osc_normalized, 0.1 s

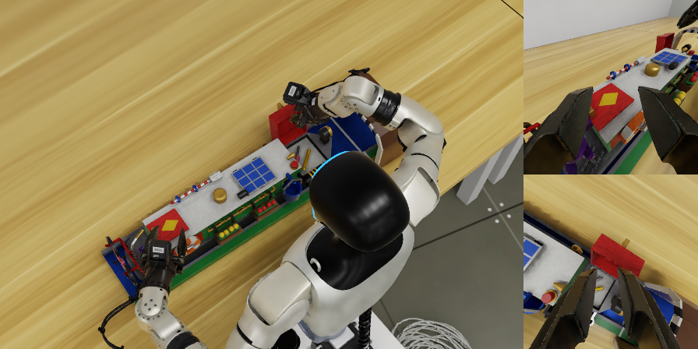R 340 -178 165, 54 17 -82, 49 -86 14, 22. L 289 176 152, 70 -69 -19, -71 -71 -1, 45. Camera -308 417 1554, 37 -29 -88, -62 -79 0

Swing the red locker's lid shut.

[0.056, 0.002, -0.001, 0.017, 0.031, -0.096, 0.47, 0.000, 0.000, 0.000, 0.000, 0.000, 0.000, -0.13]
